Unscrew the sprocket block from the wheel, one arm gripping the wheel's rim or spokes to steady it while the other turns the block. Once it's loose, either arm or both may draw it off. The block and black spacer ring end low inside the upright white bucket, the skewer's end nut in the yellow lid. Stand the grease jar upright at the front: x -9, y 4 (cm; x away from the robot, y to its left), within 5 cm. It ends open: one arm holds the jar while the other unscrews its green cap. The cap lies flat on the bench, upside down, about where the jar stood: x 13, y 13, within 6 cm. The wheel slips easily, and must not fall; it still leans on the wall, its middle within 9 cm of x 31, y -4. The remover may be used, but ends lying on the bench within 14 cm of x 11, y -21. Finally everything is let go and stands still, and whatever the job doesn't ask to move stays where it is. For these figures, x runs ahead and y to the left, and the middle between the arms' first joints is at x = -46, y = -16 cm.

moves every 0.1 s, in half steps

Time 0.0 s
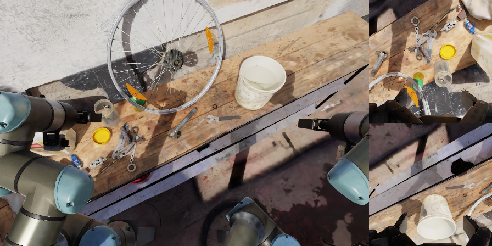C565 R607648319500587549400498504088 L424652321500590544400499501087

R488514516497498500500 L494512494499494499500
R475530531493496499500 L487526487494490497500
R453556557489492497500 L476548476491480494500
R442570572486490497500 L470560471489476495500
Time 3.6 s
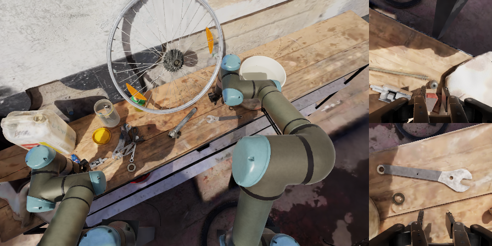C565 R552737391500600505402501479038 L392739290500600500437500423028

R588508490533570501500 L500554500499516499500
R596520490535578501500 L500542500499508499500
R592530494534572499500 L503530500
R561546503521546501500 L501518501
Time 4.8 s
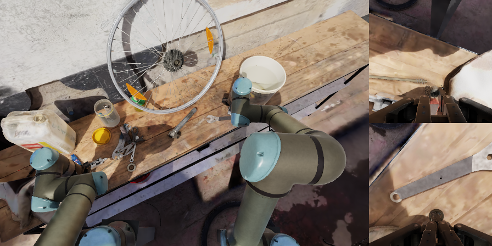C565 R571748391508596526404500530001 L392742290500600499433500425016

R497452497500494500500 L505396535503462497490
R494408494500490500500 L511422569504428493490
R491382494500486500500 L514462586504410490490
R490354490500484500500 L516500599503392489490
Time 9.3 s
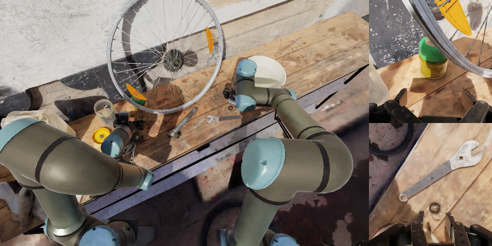C565 R570735390505599510411500546037 L443736367505565576600500494087

L506510514507496498500
hold
hold
hold
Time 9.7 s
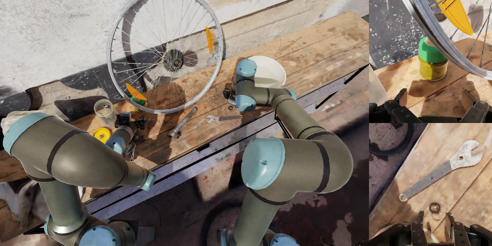C565 R570735390505599510411500546037 L443736368504564577600500495087

hold
R499524504 L504510510
R499548510 L505520518497502500500
R500568511 L509532531496504501500
R500566511 L506536537496506501500
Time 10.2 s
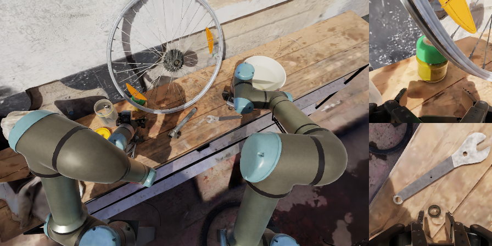C565 R570743391505599510411500546037 L444740371505565576600500493087

R502546507 L508536544497510500500
R501526504 L505532547499514501500
R500508500 L505522549503520500500
R500504500 L505518547506522500500
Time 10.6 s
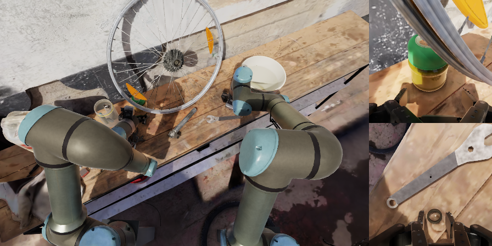C565 R570748392505599510411500546037 L445744380512565575599500484087

R500500500500500500463 L501508542507522498500
R500500500500500500463 L502504538508522500500
R500500500500500500464 L499498533510522498500
R500500500500500500478 L499498527511522497500
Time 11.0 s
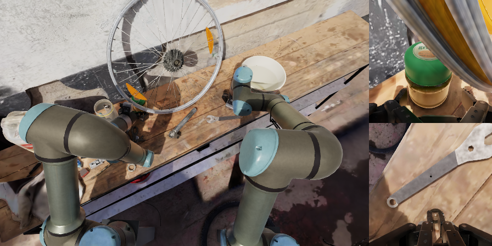C565 R570748392506599511411500546006 L445744387524560577596500470087

R497478497500496500488 L498496523510520496500
R494452494500494500500 L499498518508518497500
R489406492503488500500 L499498516507514498500
R486376492503486500500 L499498513507512498500
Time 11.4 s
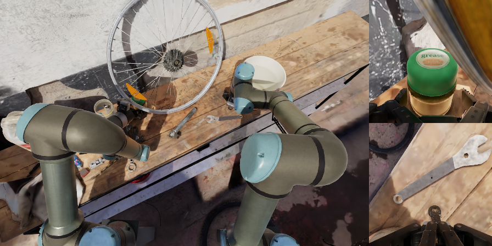C565 R569739391505599511409500542000 L445743390533555577592500461087

R484348488503480500500 L500498511506510497500
R484340488503480500500 L499498510506510497500
R483334486503478500500 L499500507504508499500
R483334486503480500500 L497500506504506499500
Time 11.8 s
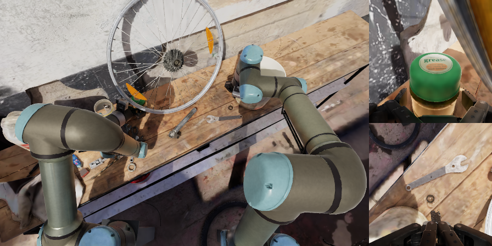C565 R567711388504599512405500530000 L445742392538552577590500456087

R494334494503474500500
R506336503506468500500
R549376536506454500500 L501504499500500500460
R582414560507444501500 L501504499500500500460
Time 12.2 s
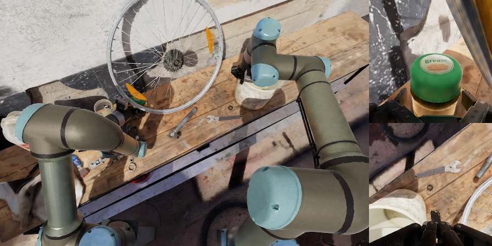C565 R570685391501599516400499508000 L445742392539551577589500455080

R612474583506442500500 L500504500500500500460
R613508585506446500500 L500504500497500500460
R612534583506452500500 L500504500497500500460
R606532580506452500500 L501504499497500500460
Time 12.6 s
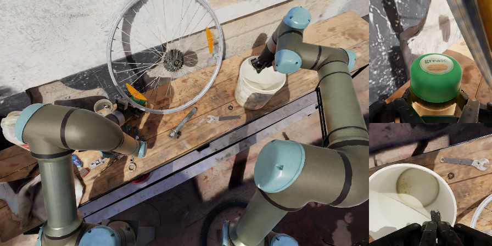C565 R590687406495598518403499475000 L445742392539551576589500455073

R583526564504462501500
R563520550503472500500
R530510524501486501500
R513504510
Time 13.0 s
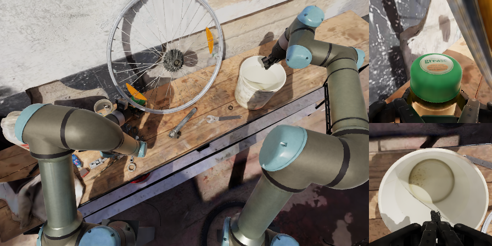C565 R601690413491598519408499460000 L445742392539551576589500455073

hold
hold
hold
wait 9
R484496488499508499537 L504502493
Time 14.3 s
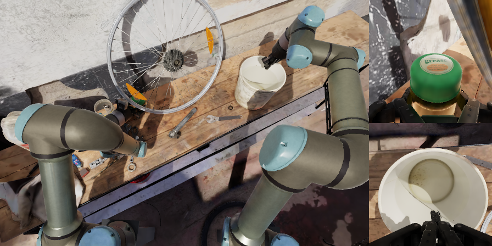C565 R601690413491598519408499460001 L445742392539551576589500455073

R467494474499516499537 L507502487
R437490447496530499536 L510500476500494500490
R420490433497538500523 L511500472500490500490
R401486418494548500510 L507498467500482500490
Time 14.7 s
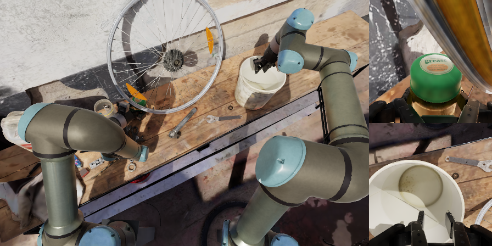C565 R589688404495598518403499477037 L446742388536551578591500458073

R395484412494552500500 L501496467500478500490
R391488408492554500500 L490496470500470500490
R391494408493554499500 L483494475500468500490
R407540426493554499500 L474492478500464500490
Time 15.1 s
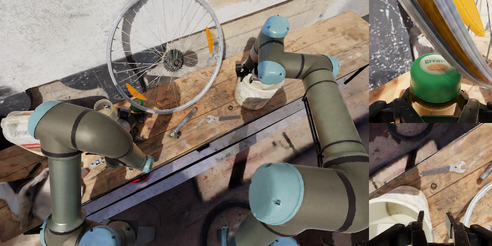C565 R570686388501599515401499511037 L444742383521552583597500475073

R426580445494552500500 L473490476500464500490
R467622482496540501500 L468490472500460500490
R494636506497526500500 L468488469500460500490
R519644524497518500500 L472484454501462499490
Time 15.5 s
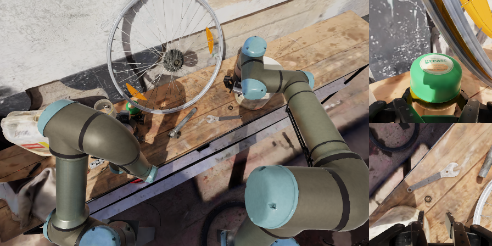C565 R564706385503599512406499533037 L439740378500552585600500500073

R522646527496516499500 L478480442503466500490
R524644527497516500500 L497478422501486501490
R522646527497516500500 L514476414500502500490
R519630521497514500500 L535478403500528500490
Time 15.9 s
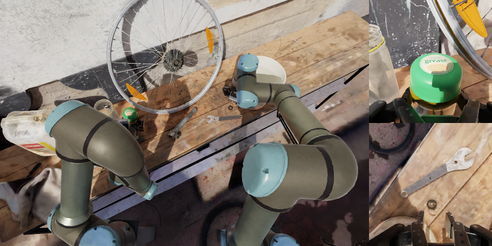C565 R568730390504599510409499542037 L439737364494552585600500507073

R514614520497510500500 L548482405501542499490
R511590511 L557486404500560500490
R507576507 L558492406500568500490
R504548501 L558494409500576500490
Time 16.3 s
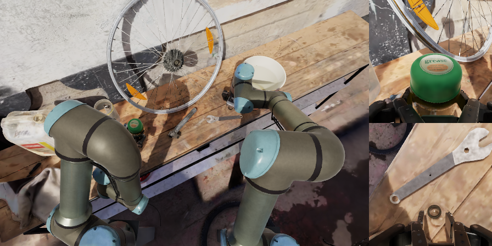C565 R570745393505599510411500545037 L449734347526551582596500470073

R501530501 L559498410500580500490
R501514499 L558502414500582500490
R500512497 L555502417500584500490
R500508497 L551504424503582500490
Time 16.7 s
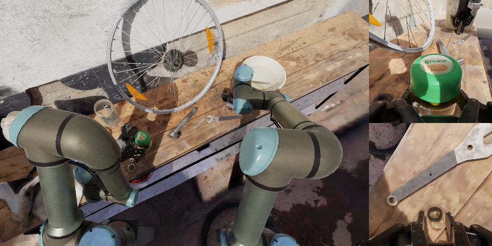C565 R570748393505599510411500545037 L459735332563552558568499427073

R500508497 L548504430503582500490
R499506499499502499463 L541512437501574499490
R499506499499500499463 L537514444501570499490
R500504500500502500464 L522526466500542500490
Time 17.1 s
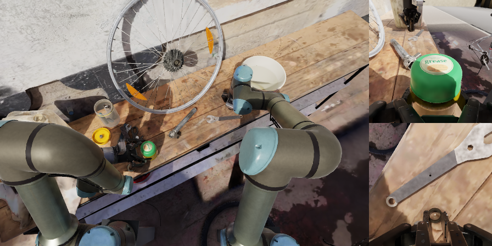C565 R570748393505599509411500546022 L466738321582551525529499404073

R500502500500500500478 L510530487503518500490
R500504497499500501479 L500530500
R499504496497500500483 L500520500
R499504499500500500489 L500508500
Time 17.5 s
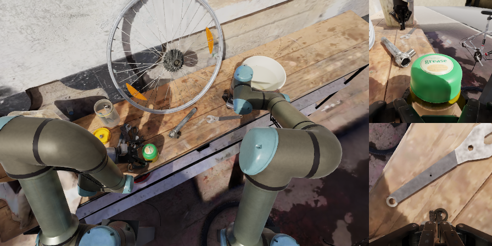C565 R570748393505599509411500546003 L467742320583551522526500403073

R500502500500500500495 L500504500
hold
R499504496
R500504497
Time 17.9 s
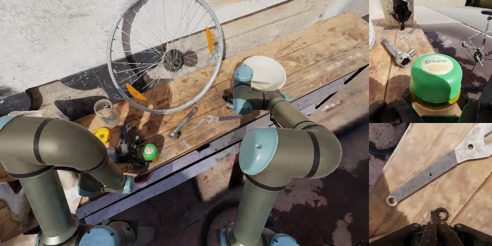C565 R570748393505599509411500545000 L467742320583551522526500403073

R500502497
hold
R500502497
R500502497
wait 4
R500498497
R500492497
R494490500500500500540
R490488507500500500540
R486494509500500500540
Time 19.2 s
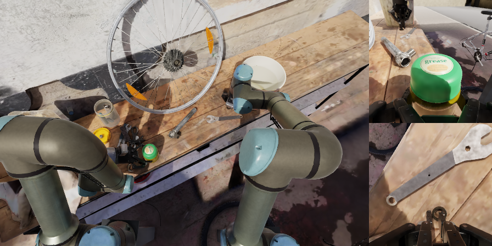C565 R569747393505599509411500545020 L467742320583551522526500403073

R486500509500500500528
R490512504500500500515
R494516503
R499516501
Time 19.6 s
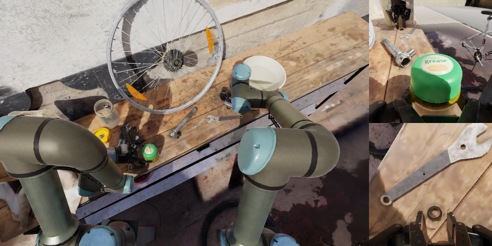C565 R568748394505599509411500545042 L467742320583551522526500403073

R499514499
R500510497499500499460
R500506497499500499460
R499504499500500500460
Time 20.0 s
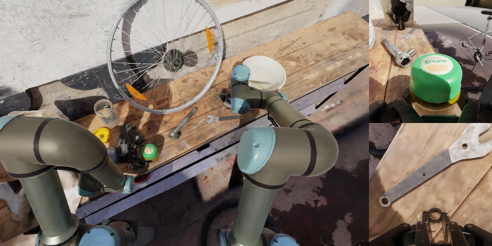C565 R568749394505599509411500545024 L467742320583551522526500403073

R499502499500500500476
R499502499500500500477
R500502497500500500478
R499502499500500500477
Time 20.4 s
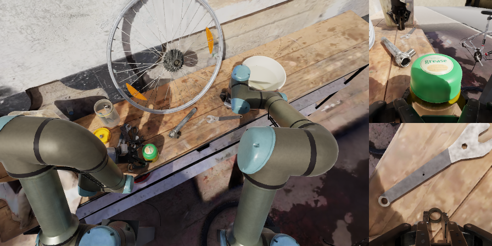C565 R568749394505599510411500545023 L467742320583551522526500403073

hold
hold
hold
R497478497500498500490
R494452494500494500490
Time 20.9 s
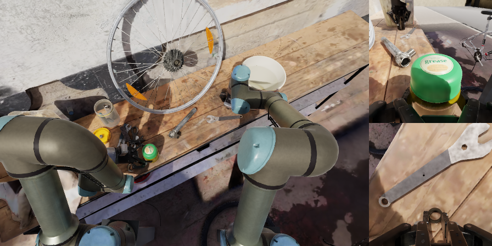C565 R568748394505599509411500545023 L467742320583551522526500403073

R490404490500488500490
R486376489503484500490
R483348486503482500490
R483342486503480500490
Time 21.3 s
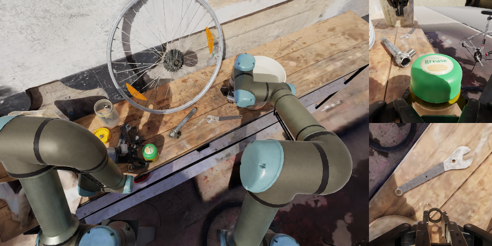C565 R565726391504599510407500536023 L467742320583551522526500403073

R483334486503480500490
R483336486503480500490
R496336493506474500490
R509338503506468500490
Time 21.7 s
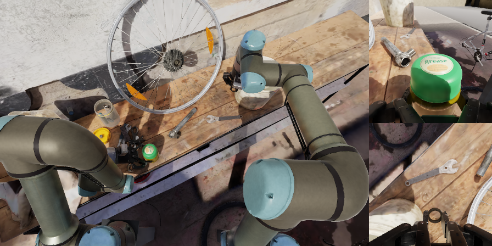C565 R563697389502599513402499522023 L467742320583551522526500403073

R556378532507454501490
R590418557506446500490
R621478576507442498490
R620510580507446498490
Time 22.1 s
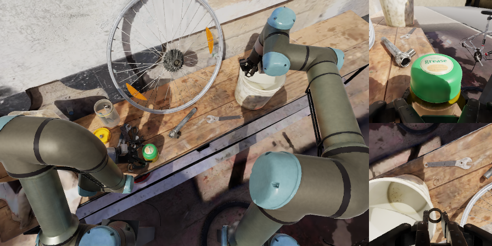C565 R579684399497599517401499489023 L467742320583551522526500403073

R619532579506452500490
R613532576506454500490
R589526558504464501490
R569522544504472501490
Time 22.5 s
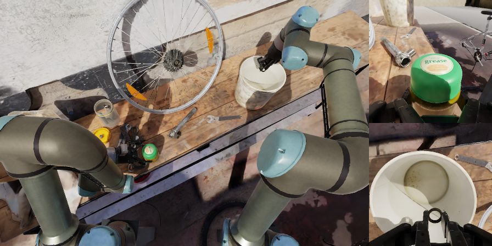C565 R596689411493598518406500465023 L467742320583551522526500403073

R536510524503486500490
R517506511
hold
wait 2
R499522504
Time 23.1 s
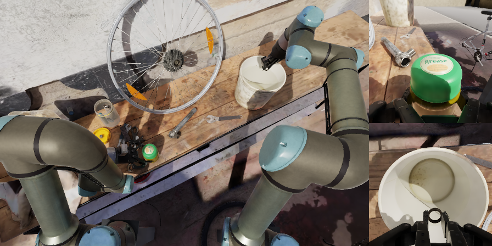C565 R601690414492598519409500460023 L467742320583551522526500403073

R497544509
R493582516
R492604520
R488628524
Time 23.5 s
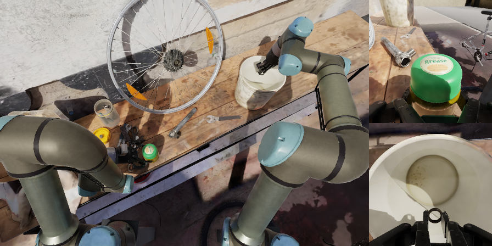C565 R599704417492598519409500459023 L467742320583551522526500403073

R489634526
R488636527
R489638526
R489632526
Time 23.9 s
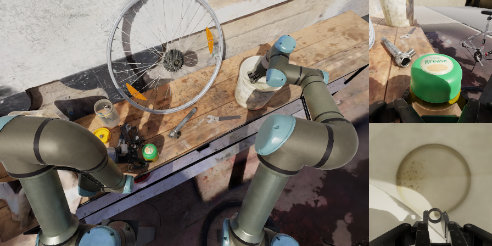C565 R597728422492598519409500459023 L467742320583551522526500403073

R490626524
R492598520
R493578513
R497540506499502501518
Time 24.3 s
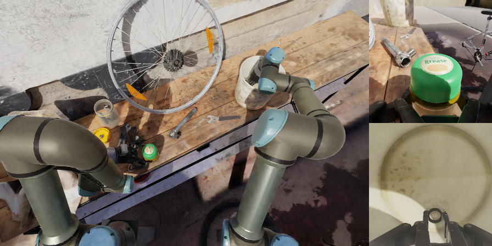C565 R596745425492598519409500459023 L467742320583551522526500403073

R499518501499502501518
R500502500499500501518
R500500500500500500511
R503476494
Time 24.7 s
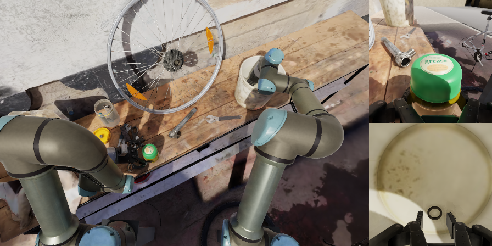C565 R596746425491598519408500460041 L467742320583551522526500403073

R504452490
R508406480
R511380477
R515350473
